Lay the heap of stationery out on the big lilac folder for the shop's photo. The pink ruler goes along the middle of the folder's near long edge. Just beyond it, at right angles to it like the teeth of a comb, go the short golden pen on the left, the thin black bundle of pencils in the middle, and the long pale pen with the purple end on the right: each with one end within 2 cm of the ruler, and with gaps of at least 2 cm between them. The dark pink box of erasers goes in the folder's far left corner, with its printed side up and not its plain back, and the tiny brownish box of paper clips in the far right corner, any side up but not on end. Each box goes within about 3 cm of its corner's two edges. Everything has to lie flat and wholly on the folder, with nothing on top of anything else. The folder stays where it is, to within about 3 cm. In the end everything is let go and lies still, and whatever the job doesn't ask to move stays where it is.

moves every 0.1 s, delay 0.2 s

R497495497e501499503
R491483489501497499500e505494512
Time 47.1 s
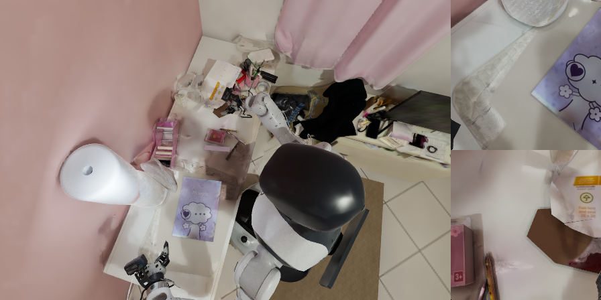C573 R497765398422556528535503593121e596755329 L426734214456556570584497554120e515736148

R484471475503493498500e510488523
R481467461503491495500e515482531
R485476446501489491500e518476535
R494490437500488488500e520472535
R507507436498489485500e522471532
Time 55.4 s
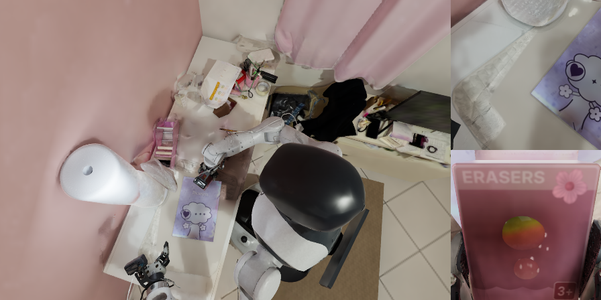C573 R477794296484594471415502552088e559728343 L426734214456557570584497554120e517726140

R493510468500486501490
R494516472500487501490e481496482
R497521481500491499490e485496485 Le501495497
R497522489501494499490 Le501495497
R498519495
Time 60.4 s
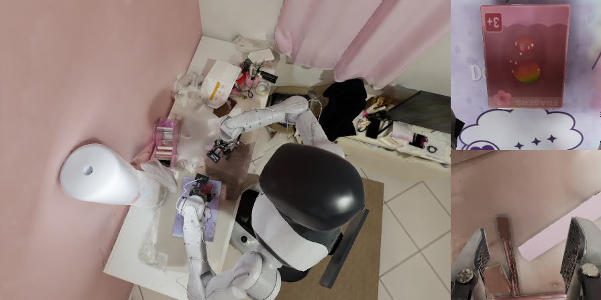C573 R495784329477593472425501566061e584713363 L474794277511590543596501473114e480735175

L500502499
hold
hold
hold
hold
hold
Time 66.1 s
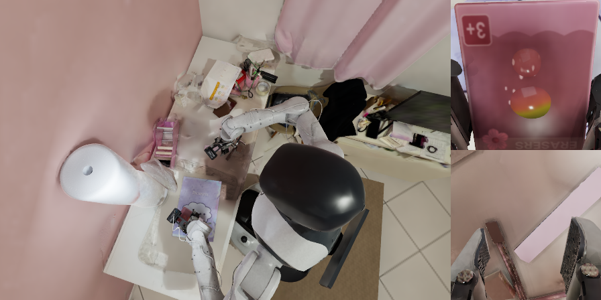C573 R492787334469593479444500583060e586715363 L451796240461590520548501588090e497731151

R497508509500518501500 L493513481501481499490
R497508509500518500500 L492518481500482499490
R497508509500517501500 L495521485500485499490
R497508508500516501500 L496519491500489500490e526522514
R499505504500510500500 L499513495500494500490e526521515
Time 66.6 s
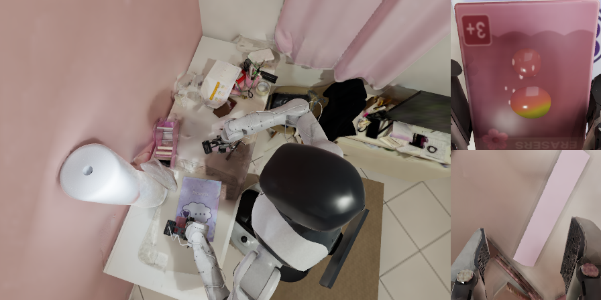C573 R490791339463592491474499597060e587718362 L446802232457590507518501598090e505737153

R497505505500511500500 L503513498501497499490
R496506508501514501500 L500511498
R498506505500510500500 L500509498
R498505504500507500500 L500505499e517512511
R498504505500507500500 L501503499e520513513
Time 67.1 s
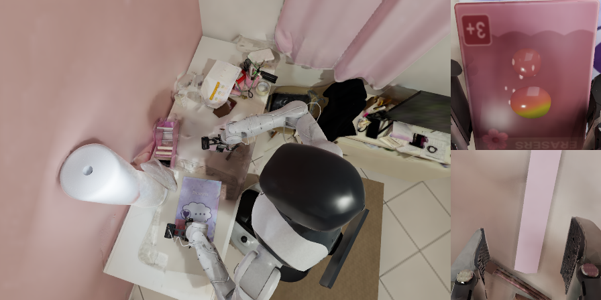C573 R488794342461592500495498600060e587721361 L445807230456590505512501599090e513743158

R498505504500506500500 L503504500
R498504504500505500500e500507496 L501502499
R498504504500504500500 L500501499
R499504503499505500500 L500501500e512507509
R499504504500505500500 L500502500e515509511
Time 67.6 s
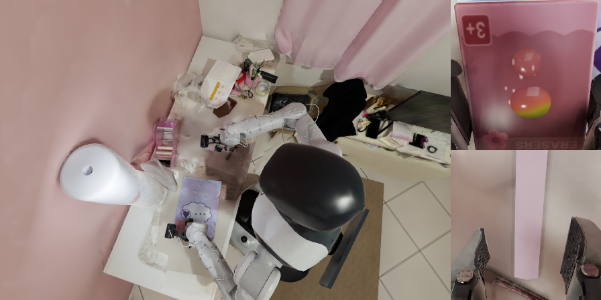C573 R487796344461592504505498600060e586723360 L445808230456590505512500599090e518747161

R499502502 L503503500
hold
hold
hold
hold
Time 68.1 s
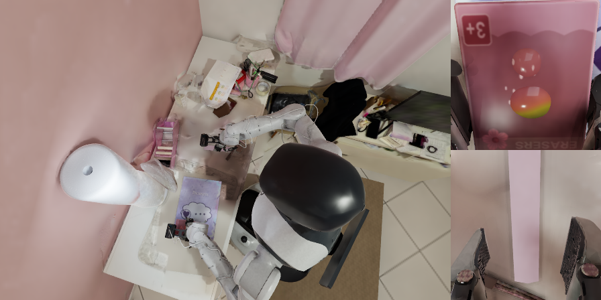C573 R487797345461592506509498600060e585724359 L445809230456590505512500599090e521748163

hold
L500500500500500500517
L500500500500500500517
L500500500500500500514
hold
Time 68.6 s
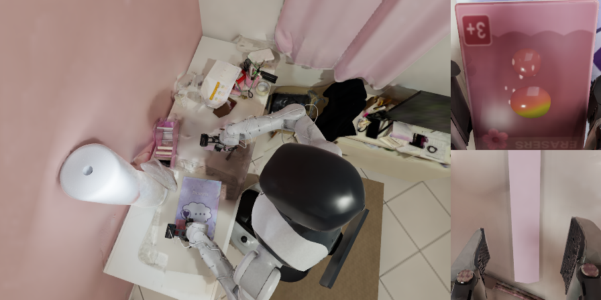C573 R486797345461592506510498600060e585724359 L445809230456590505512500599103e521748163

hold
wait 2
L498482500
L497464501
L488462492500501503513
L485471481500501504513
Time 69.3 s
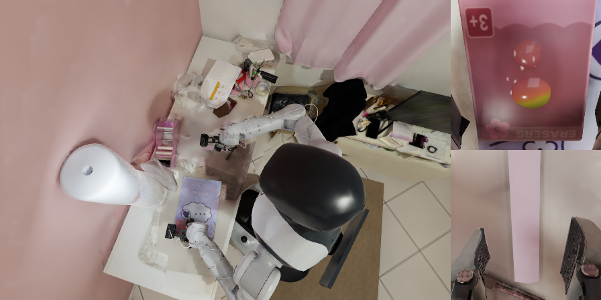C573 R486797345461592506510498600060e585724359 L446803229458590504512501599106e521747161

L486478473500500504509e509493488
L487479473500499504500e511493488
L488480474500499504500
L487479474500500505500
L486478473500500505500
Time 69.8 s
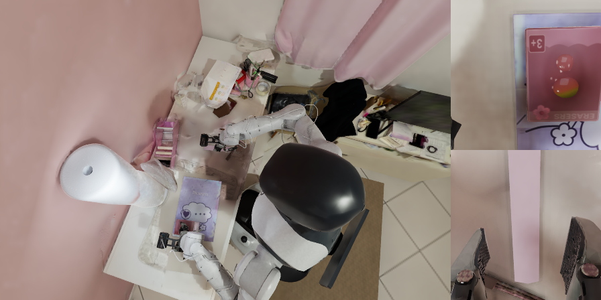C573 R486797345461592506510498600060e585724359 L439790218452587505513501599119e521743155

L486478472500499505500
L486478472500499505500e503482481
L487479473500500504500e501480480
L492487482
L497495494
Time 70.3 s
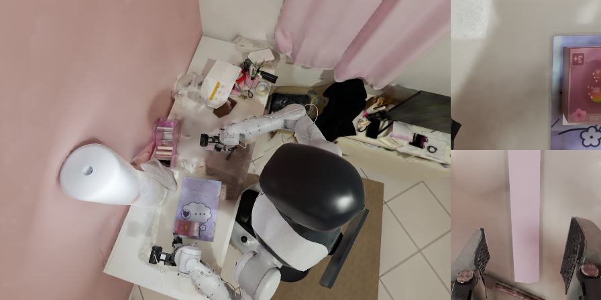C573 R486797345461592506510498600060e585724359 L432780205445583506512501599119e524738149

hold
hold
hold
R504509500499500498487
R509519500498500495487
R509523499497500494492
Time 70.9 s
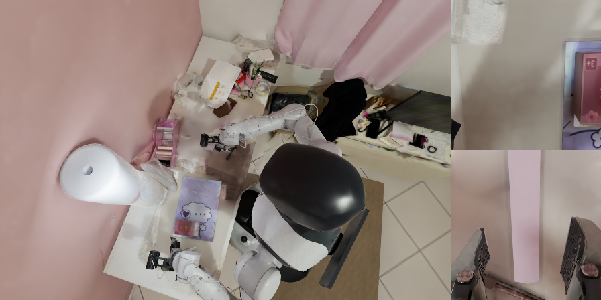C573 R487798345462592505510498600056e585724359 L432779203444583505512502599119e524735146

R506520498497500495500
R504516498498500496500
R503510499499500497500
R502508499
R501508499
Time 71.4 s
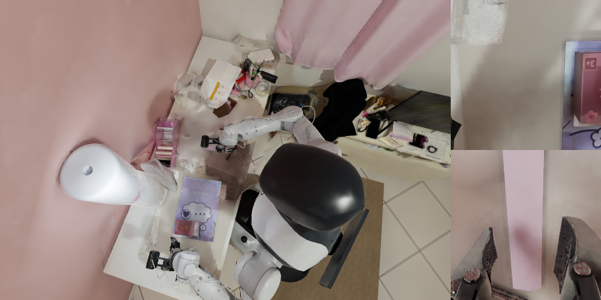C573 R489806345469595502510501599048e583726357 L432778203444583505512502599119e524735146

R502509499
R501509499
R501509499
R501509499
R501507499
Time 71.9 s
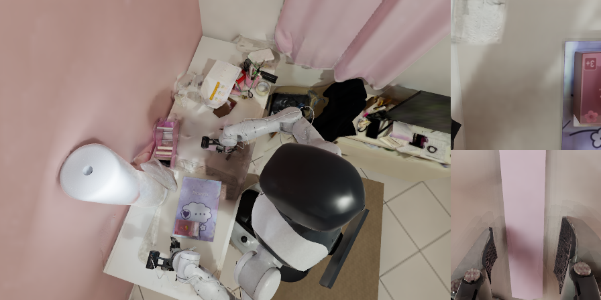C573 R490810345469595502510501599048e583727357 L432778204444583505512502599119e524735146

R501503499
R501502499
R501502499
R501502499
R501502499
R502501499
R502501499
R501502499
R501501500
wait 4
R501503500
R501504500
R502504500
R503504500
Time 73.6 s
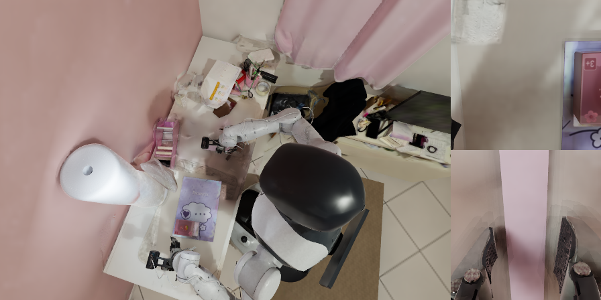C573 R489811345469595502510501600048e582728356 L432778204444583505512502599119e524735146

R500500500
R500500500
R501495500
R501495500
R499496501
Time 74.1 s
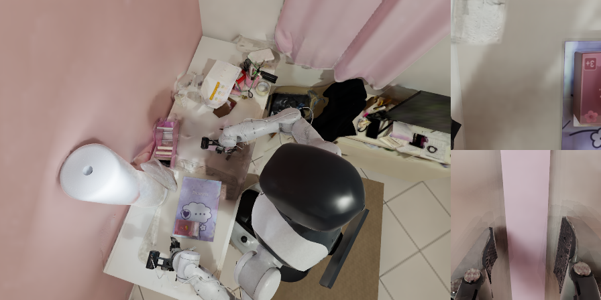C573 R490811345470595502510501600048e582728356 L432778204444583505512502599119e524735146

R498497502
R498497502
R499498502
R499498502
R499498501500500501465
R499499501500500501465
R499499501500500500477
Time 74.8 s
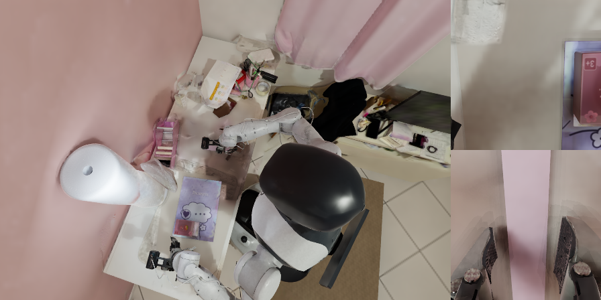C573 R490811345470595502510501600037e582728356 L432778204444583505512502599119e524735146

R499500500500500500485
R499499500500500500485
R500500499500500500485
R500494500
R500489500
R499472501
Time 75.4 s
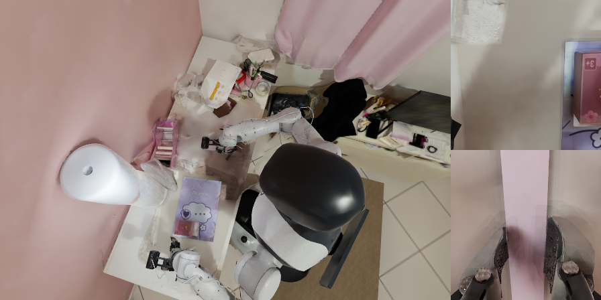C573 R490810345470595502510501600029e582727357 L432778204444583505512502599119e524735146

R500458501
R498468502
R498488502
hold
hold
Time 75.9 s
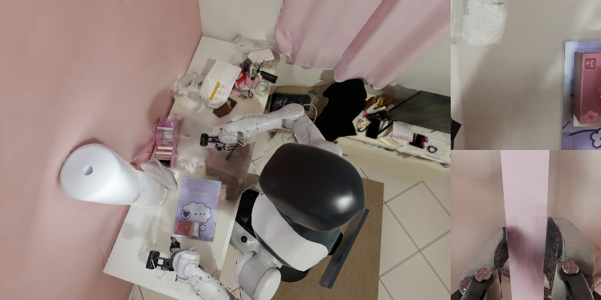C573 R489798345469595502510501600029e583723359 L432778204444583505512502599119e524735146

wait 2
R500501485500496500490
R499500471500492500490
R498499462500488500490
R498499462500487500490
R498499463500486500490
R497499463500485500490
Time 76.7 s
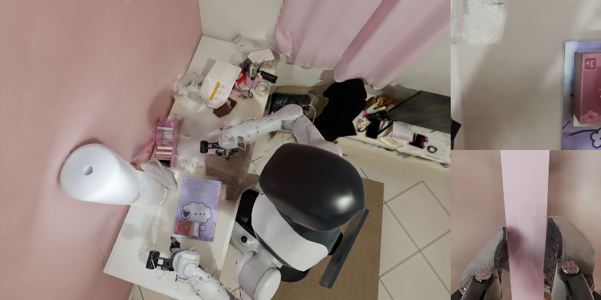C573 R489797333469595498496501600029e581724358 L432778204444583505512502599119e524735146

R497499463500484500490
R498498463500483500490
R498498464500482500490
R497499464500481500490
R497499464500481500490
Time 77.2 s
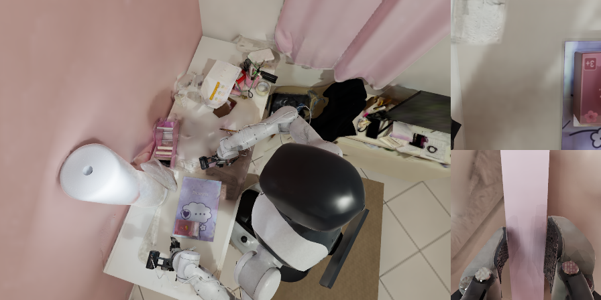C573 R489797315472595488467502594029e575724356 L432778204444583505512502599119e524735146

R498499464500481500490
R498499465501481500490
R498500465501480501490
R497500465500480501490
R497500465500481500490
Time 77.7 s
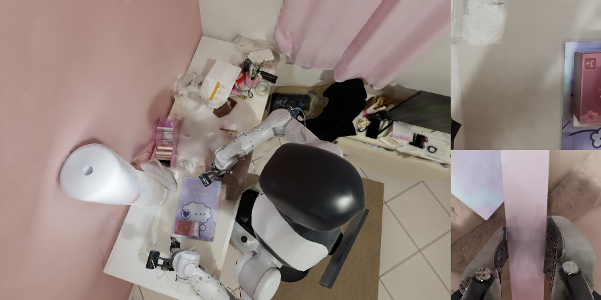C573 R489796297477595479436501577029e567724351 L432778204444583505512502599119e524735146

R497500464501482500490
R497500464501481500490
R498501464500481500490
R497501466500483500495
R498501465500484500500
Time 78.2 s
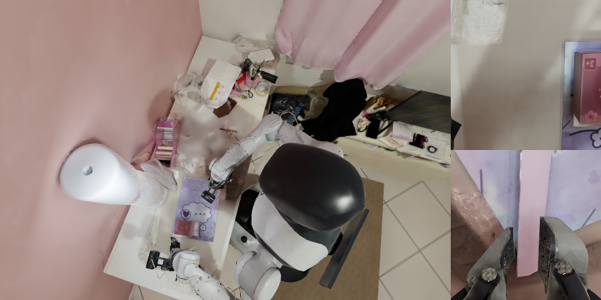C573 R488796279486595473414501551014e557724344 L432778204444583505512502599119e524735146

R497501464500484501500
R500500500500500500500
R500500500500500500500
hold
R499499490499497501500
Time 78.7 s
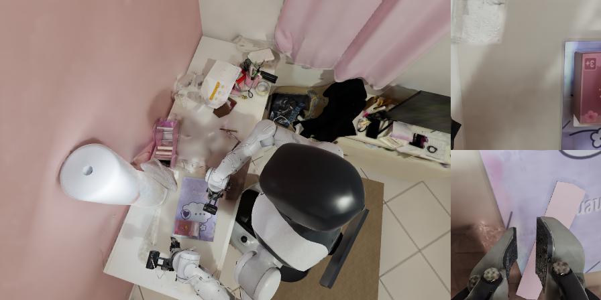C573 R488797271490595471407501538014e551724338 L432778204444583505512502599119e524735146

hold
hold
hold
hold
R500505511501505499534
R498509521501511499534
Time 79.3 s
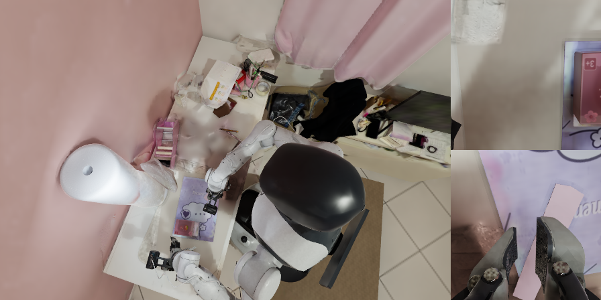C573 R487797269490595470406501535014e551724339 L432778204444583505512502599119e524735146

R498510524500514500522
R498509521500515500505
R499512516500513500500
R499513512500511500500
R500513509500509499500
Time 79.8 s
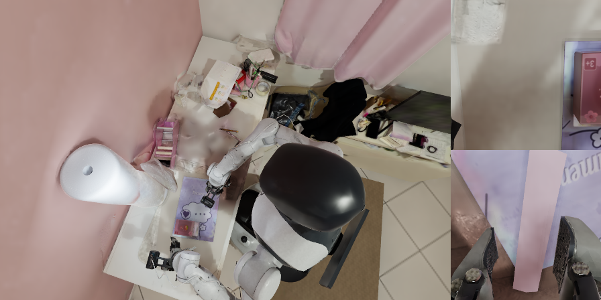C573 R486802279484595475417501555046e555726341 L432778204444583505512502599119e524735146

R500511505500505499500
R499510502
R500509500
R501508499
R500507499499501500500
